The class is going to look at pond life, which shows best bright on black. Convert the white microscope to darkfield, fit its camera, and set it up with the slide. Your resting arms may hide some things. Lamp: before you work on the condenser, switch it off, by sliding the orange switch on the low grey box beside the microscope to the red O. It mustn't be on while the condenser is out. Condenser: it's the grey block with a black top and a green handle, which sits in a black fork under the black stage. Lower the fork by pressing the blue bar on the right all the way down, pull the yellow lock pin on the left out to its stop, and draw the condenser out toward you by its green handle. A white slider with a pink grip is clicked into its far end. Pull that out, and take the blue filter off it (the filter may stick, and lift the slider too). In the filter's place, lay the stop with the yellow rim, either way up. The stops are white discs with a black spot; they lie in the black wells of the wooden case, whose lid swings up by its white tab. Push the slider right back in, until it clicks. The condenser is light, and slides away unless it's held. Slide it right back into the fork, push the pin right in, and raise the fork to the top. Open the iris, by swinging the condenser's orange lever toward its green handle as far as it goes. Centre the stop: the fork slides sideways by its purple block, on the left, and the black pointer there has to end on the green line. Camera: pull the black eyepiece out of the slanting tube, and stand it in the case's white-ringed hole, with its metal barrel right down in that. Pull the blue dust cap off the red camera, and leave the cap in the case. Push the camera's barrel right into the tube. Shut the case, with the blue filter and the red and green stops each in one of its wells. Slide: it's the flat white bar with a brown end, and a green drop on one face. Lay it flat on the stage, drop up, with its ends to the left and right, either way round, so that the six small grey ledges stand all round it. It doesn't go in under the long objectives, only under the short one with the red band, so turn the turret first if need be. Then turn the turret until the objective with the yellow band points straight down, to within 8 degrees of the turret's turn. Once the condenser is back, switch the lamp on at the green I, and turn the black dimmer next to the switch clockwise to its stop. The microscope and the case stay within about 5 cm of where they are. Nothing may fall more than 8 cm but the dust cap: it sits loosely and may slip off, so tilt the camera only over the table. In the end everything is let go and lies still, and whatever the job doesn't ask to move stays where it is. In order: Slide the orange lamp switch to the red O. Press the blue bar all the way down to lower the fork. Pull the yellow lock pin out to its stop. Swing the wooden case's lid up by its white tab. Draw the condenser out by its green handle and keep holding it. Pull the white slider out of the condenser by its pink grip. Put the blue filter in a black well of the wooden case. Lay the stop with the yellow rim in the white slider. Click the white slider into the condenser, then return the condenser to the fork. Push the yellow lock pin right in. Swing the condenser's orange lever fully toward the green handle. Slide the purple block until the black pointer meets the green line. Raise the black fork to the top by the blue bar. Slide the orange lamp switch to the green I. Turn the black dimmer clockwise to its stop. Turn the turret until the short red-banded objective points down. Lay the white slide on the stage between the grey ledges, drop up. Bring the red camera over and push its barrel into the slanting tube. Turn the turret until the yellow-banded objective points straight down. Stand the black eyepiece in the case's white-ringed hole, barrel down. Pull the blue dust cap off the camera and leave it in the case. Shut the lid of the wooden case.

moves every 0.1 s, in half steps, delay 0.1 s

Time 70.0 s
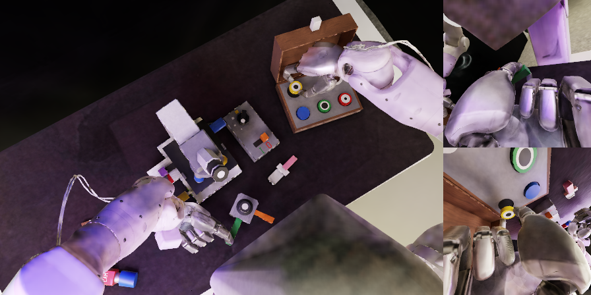C578 R548723340482598488555500417030e632663276 L502717240579506438488599493020e442621226

hold
R492490484501492498500e503490502
R474466447503474500500e514470508
R461446402502454501500e522448511
R469444373498444499500e525436510
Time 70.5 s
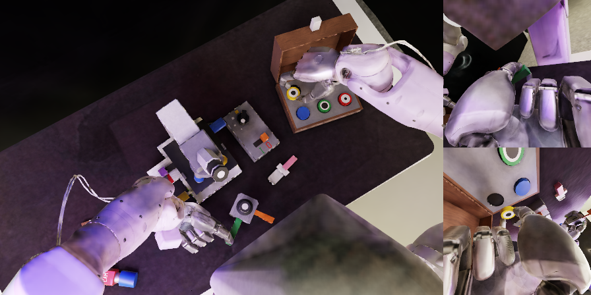C578 R543716328485598486570501429030e634658277 L502717240579506438488599493020e442621226

R485456375497448498500e523438506
R498474416497466498500e515458503
R501490467498488499500e506482502
R499498494
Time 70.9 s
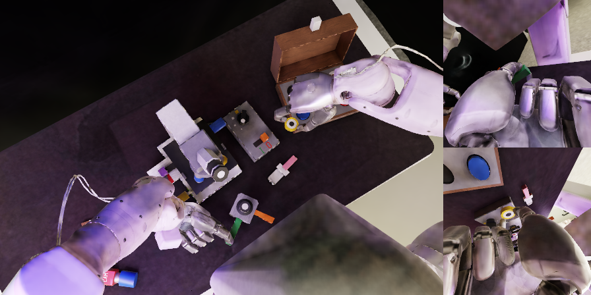C578 R542710310491598480586498449030e638649278 L502717240579506438488599493020e442621226

hold
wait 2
R496516485e500506497
R484552442500498497500e499522492
R473582393e498540482
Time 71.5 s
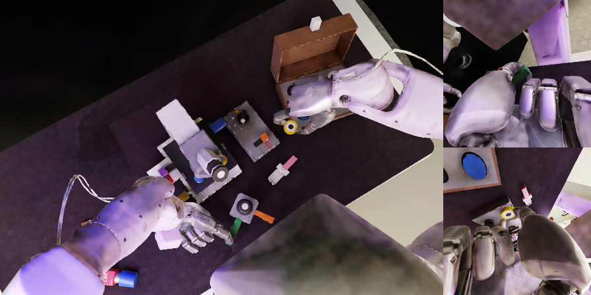C578 R541713307491598481586498449030e638650277 L502717240579506438488599493020e442621226

R468584368e501548471
R474564374499500502500e503544468
R482534414499502504500e503528475
R493512465e502510490
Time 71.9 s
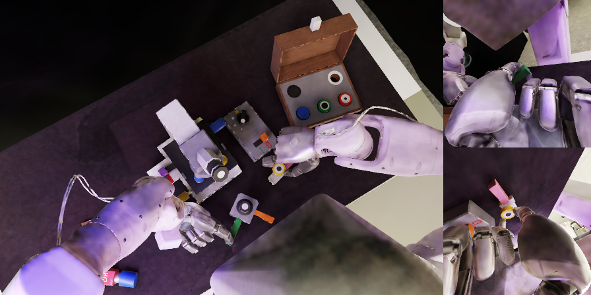C578 R535729281491598481586498449030e638658273 L502717240579506438488599493020e442621226

R499502494
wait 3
R500502500
R500506500
R499508502
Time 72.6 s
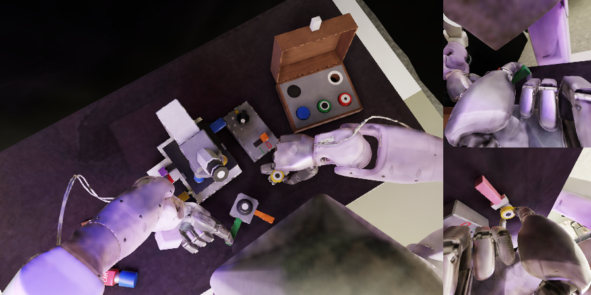C578 R535729281490598481586499449030e638659271 L502717240579506438488599493020e442621226

R497508500
R498506499502500501500
R498506499e499492509
R501508498e498492510
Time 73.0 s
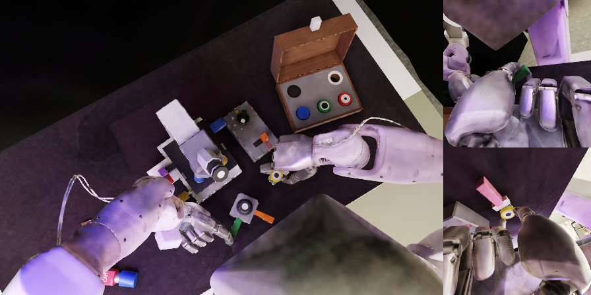C578 R534731281490598481586499448030e638660271 L502717240579506438488599493020e442621226

R500508503
R500508500
R500504500
hold
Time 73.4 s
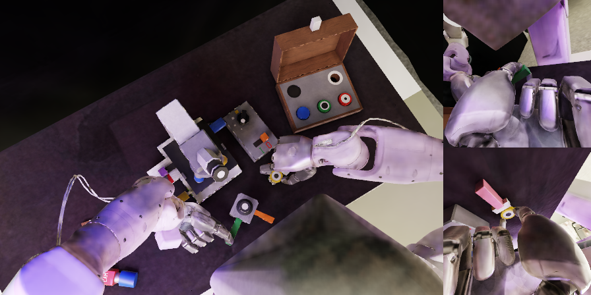C578 R535732281490598482586499448030e637659272 L502717240579506438488599493020e442621226

hold
hold
hold
R500500500499498502517
R500500500499500502520
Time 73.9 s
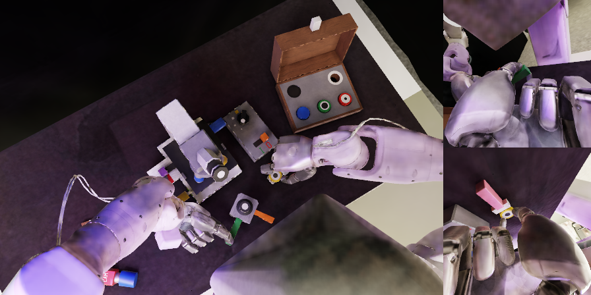C578 R535733281489598481586500449032e637659272 L502717240579506438488599493020e442621226

R500500500500500500511
hold
hold
hold
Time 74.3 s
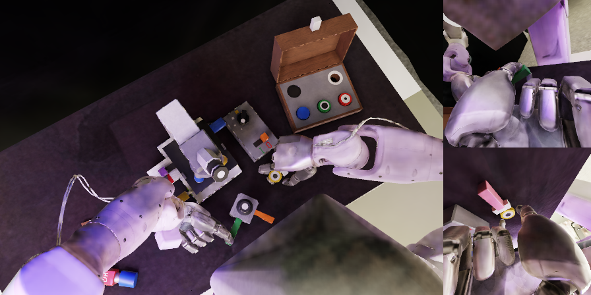C578 R535733281489598481586500449042e637659272 L502717240579506438488599493020e442621226

hold
R502488501
R502476504
R503474507
R504474505
R502482504
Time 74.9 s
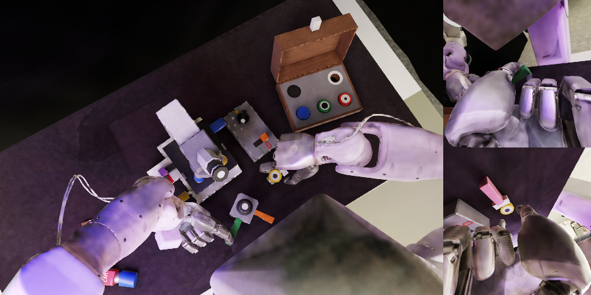C578 R535728281489598481586500449042e638657273 L502717240579506438488599493020e442621226

R500494503
hold
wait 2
R512504511500510500500e508486499
R539512535500532500500e520456499
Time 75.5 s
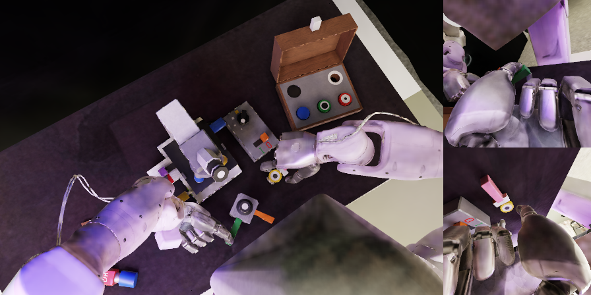C578 R536727282489598481585500448042e639654273 L502717240579506438488599493020e442621226

R561518553500546500500e523432502
R552514544501538498500e515444503
R525506520501516498500e506476502
R506502502
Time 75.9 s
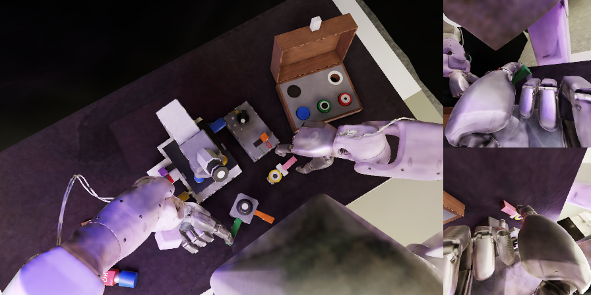C578 R545729291485598485569500428042e642645274 L502717240579506438488599493020e442621226

hold
hold
hold
R498512499500502500500e498514496
R493532495500508500500e496538488
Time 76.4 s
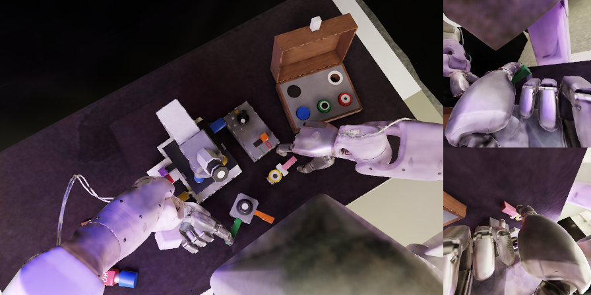C578 R545730291484598485569500427042e642645273 L502717240579506438488599493020e442621226

R493536493498508499500e496542485
R496518495e497522493
hold
hold
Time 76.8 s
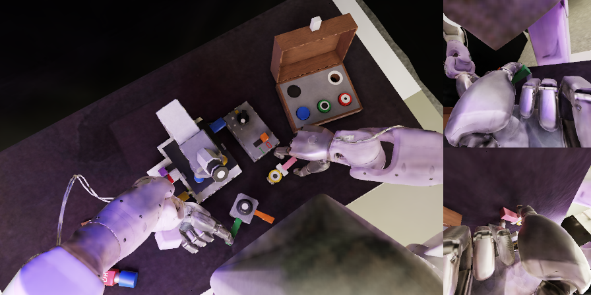C578 R544735290484598485566499425042e642650271 L502717240579506438488599493020e442621226

hold
hold
R500500500500500500462
R500500500500500500462
R500500500500500500487
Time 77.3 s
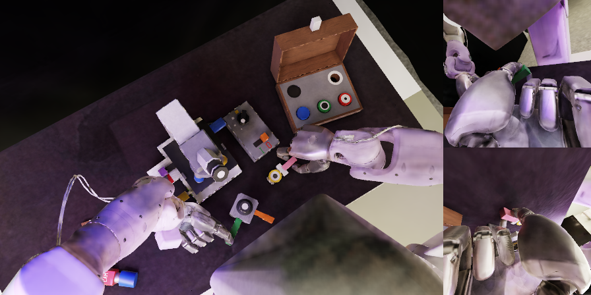C578 R544735290484598485566499425013e642650272 L502717240579506438488599493020e442621226

R500500500500500500494
R500500500500500500494
R500500500500500500494
R500490500
R500478500
R500474500
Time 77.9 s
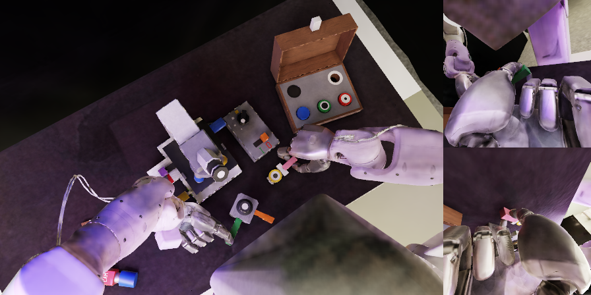C578 R544733290484598485566499425013e642649272 L502717240579506438488599493020e442621226

R500474500
R500486500
hold
hold
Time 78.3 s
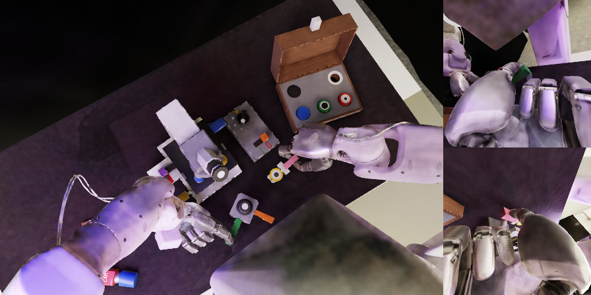C578 R544729290484598485566499425013e642646273 L502717240579506438488599493020e442621226

hold
R496498499500498500490e500504500
R480494498499490502490e494522498
R459486496497478505490e487544498
R446478494494468505490e476558503
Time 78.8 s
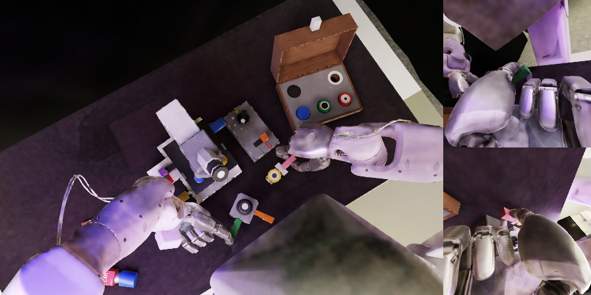C578 R540728289485597483572499431013e640650273 L502717240579506438488599493020e442621226

R438472491493464503490e464564509
R436466489493464503490e455564515
R442462489493466503490e453554518
R454466489494474501490e457540519
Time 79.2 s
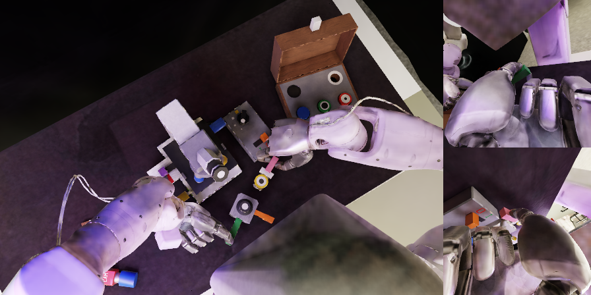C578 R529722287488596475586497450013e634661275 L502717240579506438488599493020e442621226

R471476492496484499490e472524512
R490490498498494499490e489508505
hold
hold
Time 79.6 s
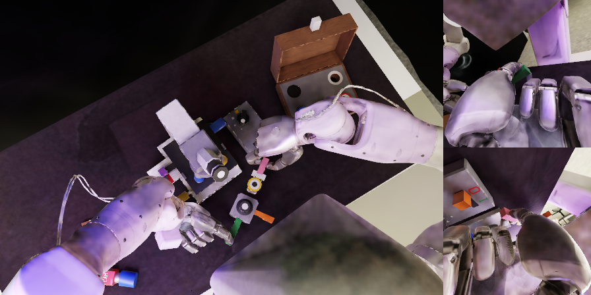C578 R524719286491595472591496458013e629666277 L502717240579506438488599493020e442621226

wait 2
R497500493500500503490
R492500487499498504490
R492500484
R492500484
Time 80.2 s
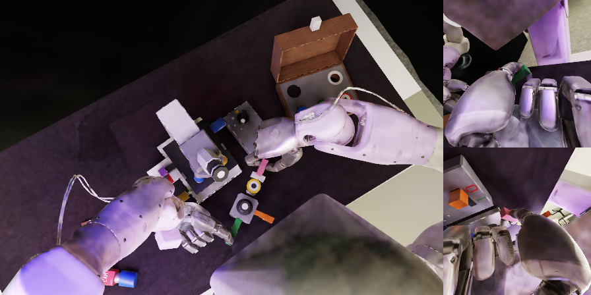C578 R523719285490595472591497459013e629666277 L502717240579506438488599493020e442621226

R495504489
R499508494e499490509
R498506496e500488510
R498502499
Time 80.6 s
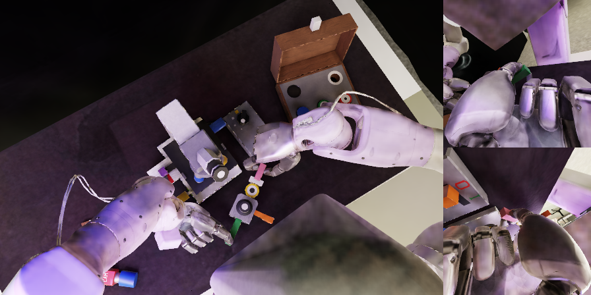C578 R522719282490595471591497459013e628666278 L502717240578506438487599493020e442621226

R497500493
R495498489
R493498485
R493498483
